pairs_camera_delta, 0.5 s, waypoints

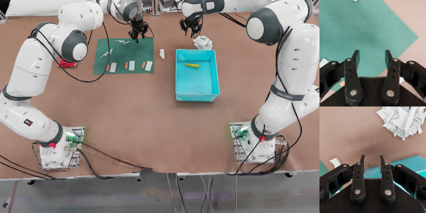R 184 -448 1199, -1 45 89, 93 32 -16, 31. L -128 -445 1267, 5 43 90, 75 -61 25, 49. Camera 1028, -2 -43 -90

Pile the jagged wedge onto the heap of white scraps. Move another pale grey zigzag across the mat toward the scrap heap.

R: position x=-141 y=+49 z=+16 rotation rx=+0.6 ry=-6.8 rz=-17.2 grip=+1 | L: position x=-121 y=-26 z=+15 rotation rx=-1.8 ry=-19.4 rz=-37.4 grip=-1
